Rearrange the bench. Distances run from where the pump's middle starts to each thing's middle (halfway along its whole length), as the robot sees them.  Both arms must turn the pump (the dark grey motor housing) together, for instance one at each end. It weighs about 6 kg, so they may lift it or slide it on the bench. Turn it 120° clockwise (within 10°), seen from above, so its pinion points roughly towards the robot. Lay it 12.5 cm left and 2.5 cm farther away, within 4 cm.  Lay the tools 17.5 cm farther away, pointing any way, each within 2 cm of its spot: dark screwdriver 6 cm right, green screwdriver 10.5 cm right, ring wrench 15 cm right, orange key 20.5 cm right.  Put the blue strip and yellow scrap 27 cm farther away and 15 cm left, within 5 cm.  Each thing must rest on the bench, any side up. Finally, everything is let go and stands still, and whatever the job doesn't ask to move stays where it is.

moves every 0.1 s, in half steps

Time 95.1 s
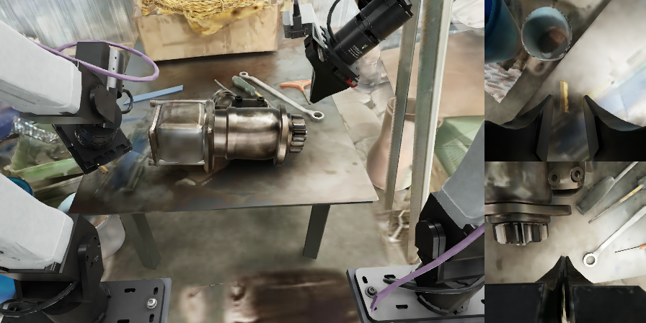C543 R531582381431572513503485599000 L431605360450571549571501570035

L500520489496500500464
L500520485493498499464
L503520483492500497482
L503520483490500498493
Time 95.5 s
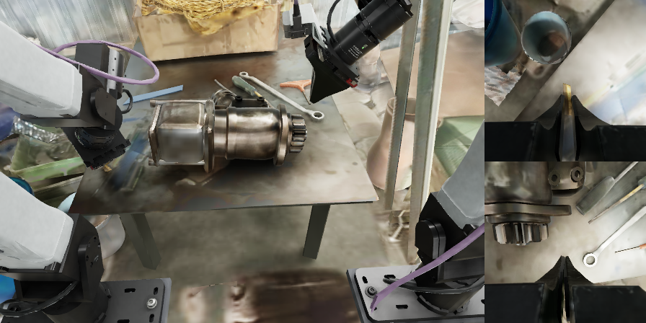C543 R531582381431572513503485599000 L430605361449569551571501571008

L505520482490500498493
L505520482490500498493
L505520482490500498493
L505520482490500498493
L503514483490500498493
L504506485490500498493
L504494485490500498493
L505482487490500498493
L506482489490500498493
L505484491495500498493
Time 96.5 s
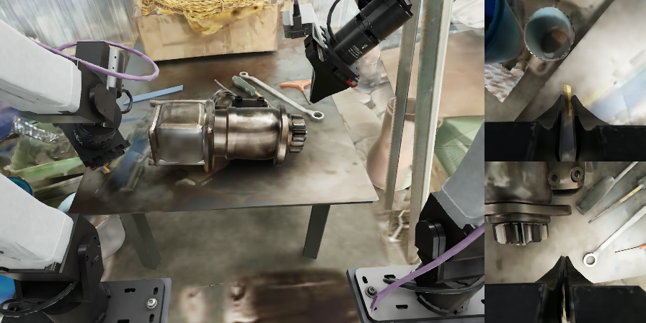C543 R531582381431572513503485599000 L430604359449571548571503570008

L504484498
L503484501
L503484503
L503484503
L503484503
L503484503
L503484503
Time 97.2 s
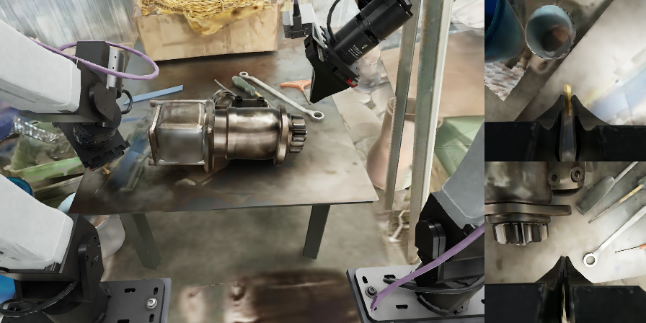C543 R531582381431572513503485599000 L430604359449572548571504570008

L503484503
L502484505
L501488508
L501492506
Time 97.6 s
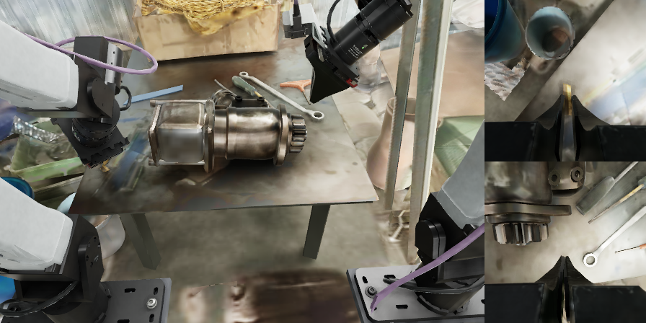C543 R531582381431572513503485599000 L430603359449572548571503570008

L501496502
L502496504
L502496504
L501496506
L500496504
L501496506
L502496505
L502496505
L501496506
L500496504
L501468502
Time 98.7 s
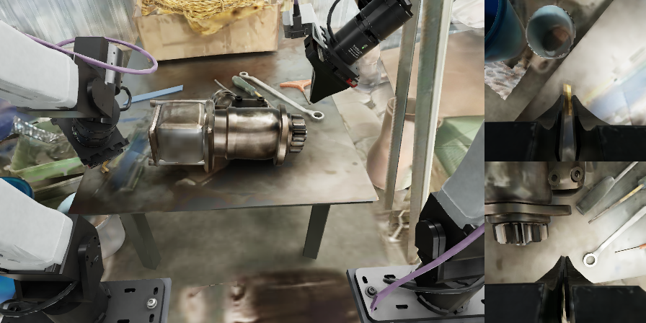C543 R531582381431572513503485599000 L430603359449572547571504570008

L502440499502500499493
L503426525497504497493
L504434547489510496493
L507468563485516496493
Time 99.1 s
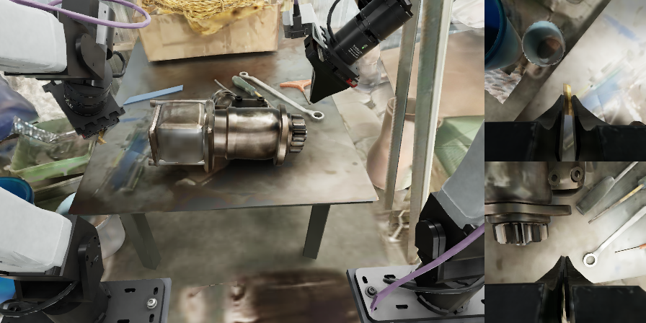C543 R531582381431572513503485599000 L431590366452571551573500569008

L505500564484518499493
L506514567487520499493
L503512556493518499493
L504502571499518498493
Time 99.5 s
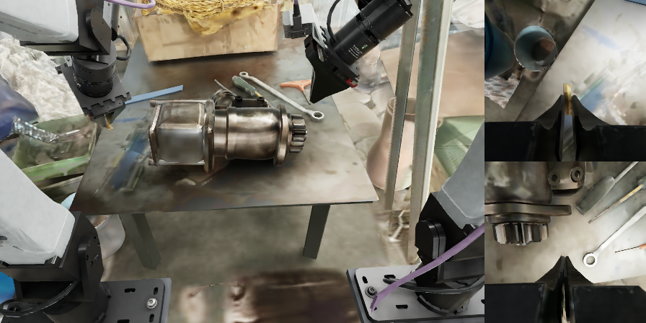C543 R531582381431572513503485599000 L432590375457575550578503562008

L503496584504518500493
L505494603506522499493
L505496588509518500493
L507500587509520500493
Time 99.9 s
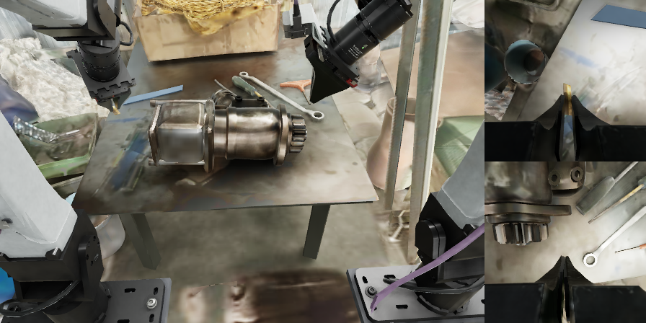C543 R531582381431572513503485599000 L433589386461575553582502557008

L510506590507522501493
L513510606507524501493
L509508584507520501493
L515514581507522501493
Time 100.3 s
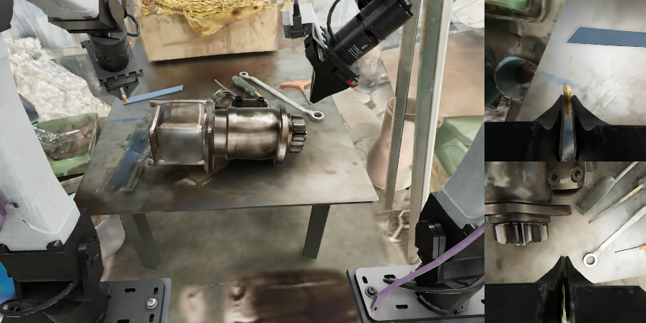C543 R531582381431572513503485599000 L435590398467575558588501548008

L518520584507524501493
L523526599507526501493
L523532604503530501493
L521532605500532500493
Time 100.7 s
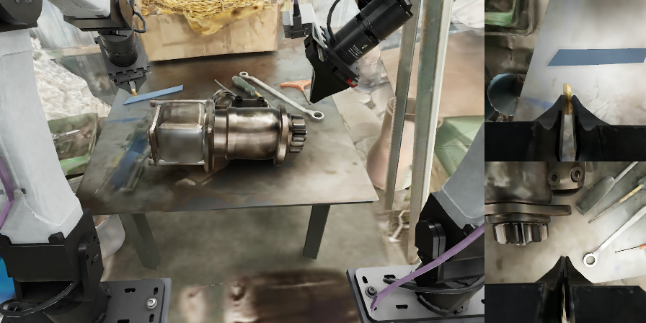C543 R531582381431572513503485599000 L436593411473575561592502539008

L518526588500528500493
L516524583498526501493
L512524580496526502493
L511524576495524502493
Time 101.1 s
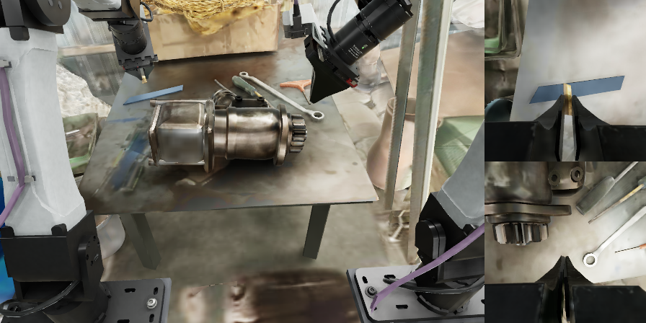C543 R531582381431572513503485599000 L439593426481573565596501528008

L507534569499520503493
L504542557501516502493
L504548553503514501493
L502542554507512501493
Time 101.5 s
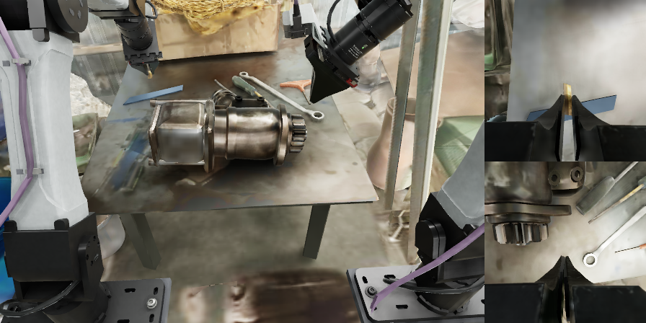C543 R531582381431572513503485599000 L440595433484573567598502521008

L499540538505508502493
L497536528505506502493
L496536520
L496538515
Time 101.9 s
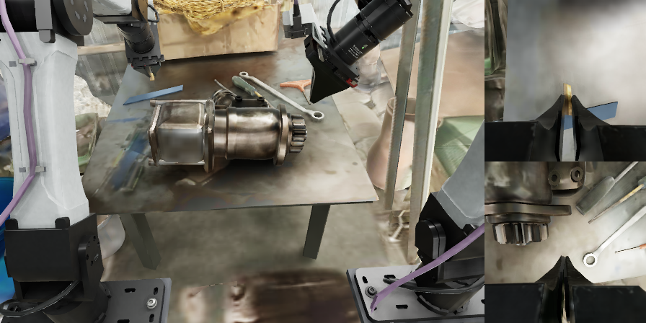C543 R531582381431572513503485599000 L440597436485572568598502519008

L496544511503502501493
L495552504
L496554502
L496548500496502500493
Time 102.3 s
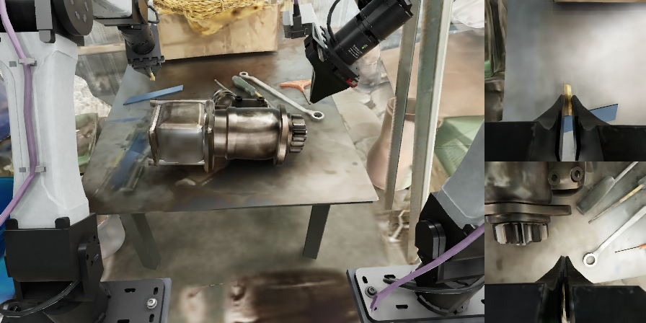C543 R531582381431572513503485599000 L440598436485571569598502519008

L496540502
L496538502
L496538502
L496538502
L496538502
L496538502
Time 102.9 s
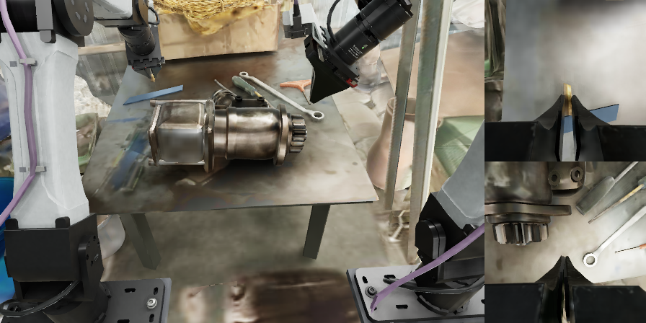C543 R531582381431572513503485599000 L440599436486572568598502519008

L496534502
L497522503
L499508503
hold
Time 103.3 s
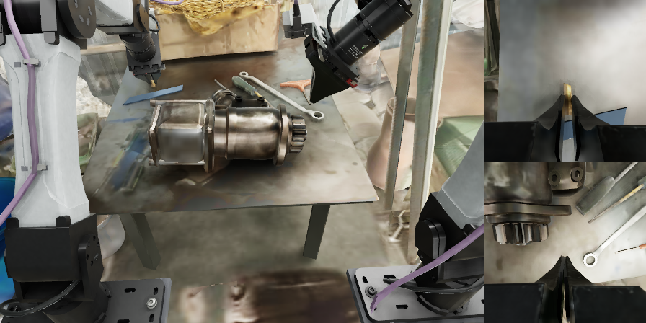C543 R531582381431572513503485599000 L440603436486573567598502518008

hold
hold
hold
hold
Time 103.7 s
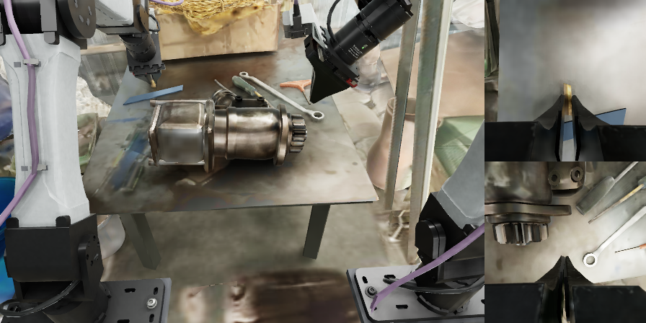C543 R531582381431572513503485599000 L440603436486573567598502518008

hold
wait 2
L500502500
L500508500
L500506500500500500514
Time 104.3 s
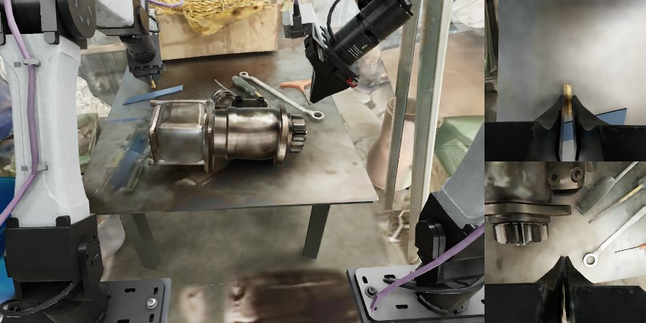C543 R531582381431572513503485599000 L440603436486572568598502518009

L500502500500500500513
L501502502500500500511
hold
L500498500
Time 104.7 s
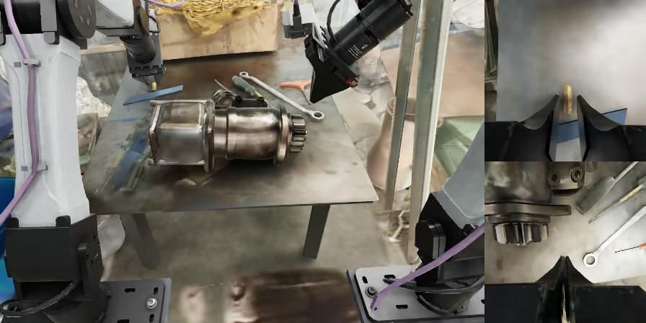C543 R531582381431572513503485599000 L440604436486572568598502518020

L500494500
L499464498
L500434496
L500398496
L501362497
L518366485499496498500
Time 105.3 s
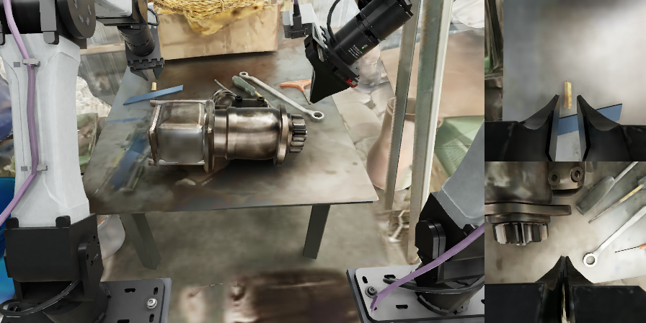C543 R532582381431572513503485599000 L440598436486574566598502518020

L535388466494494496500
L553416443484492494512
L568436427479488492512
L566440428479486492508
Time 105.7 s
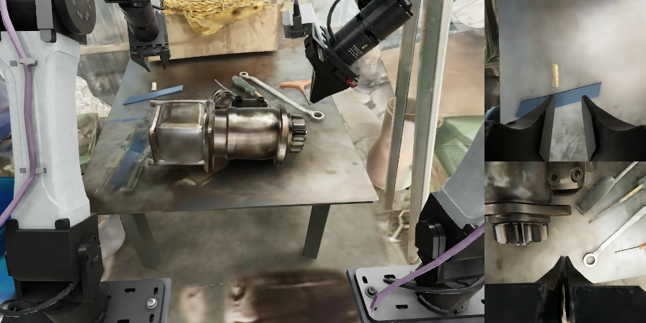C543 R532582381431572513503485599000 L447592431489580559598501518032

L562430428481484493508
L556420431483480492508
L551418433484480494505
L555416429485482496506
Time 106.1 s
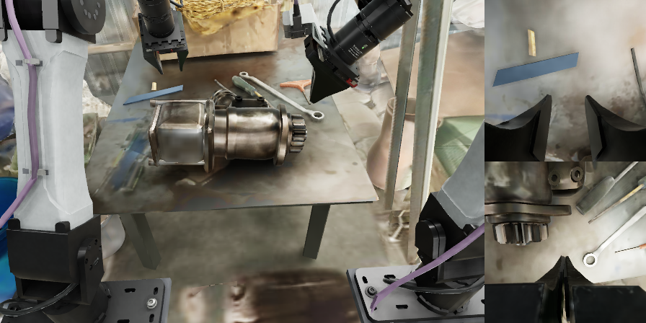C543 R532582381431572513503485599000 L456589424490585551598499521040

L557418423485482496506
L552420426486482498500
L554428425484482499506
L556438424480480500506
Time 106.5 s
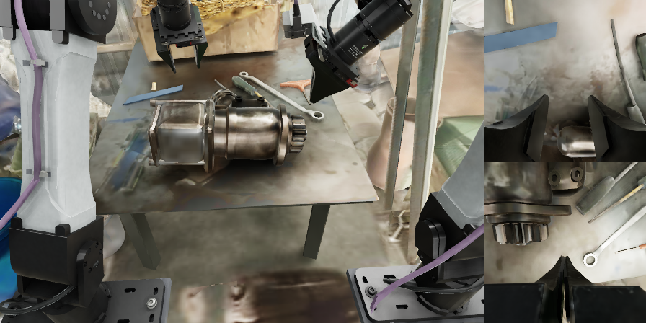C543 R532582381431572513503485599000 L467584415491590542597498525049

L548448428480482500500
L551464424475480498510
L548486421467478495510
L544498423465478496506
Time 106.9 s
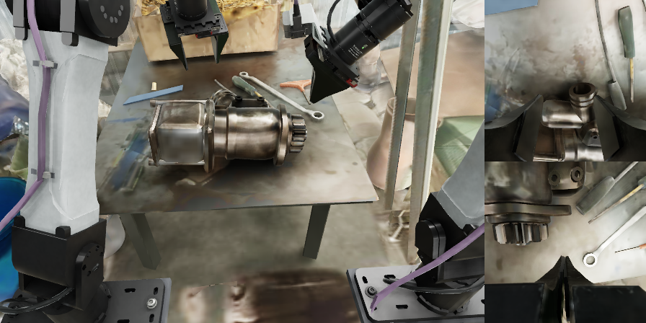C543 R532582381431572513503485599000 L477579409492593535595497530061

L541518426461480496510
L533526428460480498510
L528522435464482499507
L523514439469484499500
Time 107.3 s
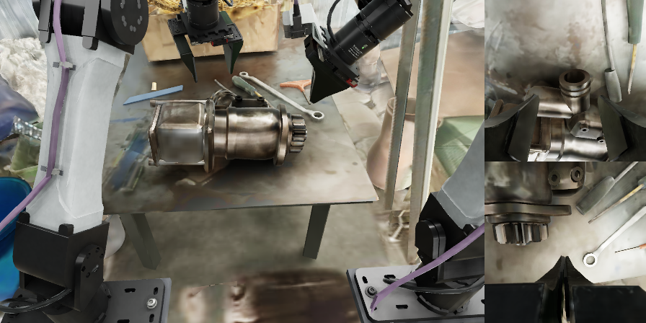C543 R532582381431572513503485599000 L482583403492597522593499536070

L518504448476486500500
L517500455478488501505
L514500458478488501505
L514502458478488501500
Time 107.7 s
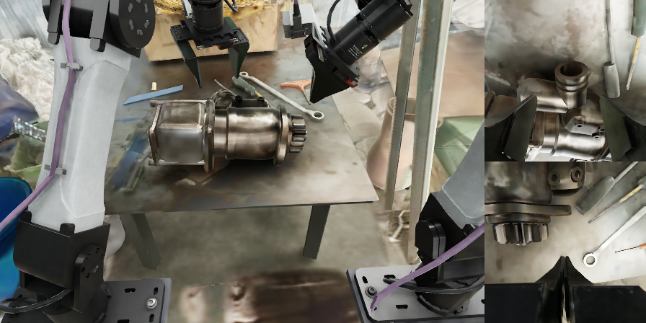C543 R532582381431572513503485599000 L485585401493598517592499540075

L513502457478490501500
L508496464484492503500
L504490474490492502500
L500488476491494504500
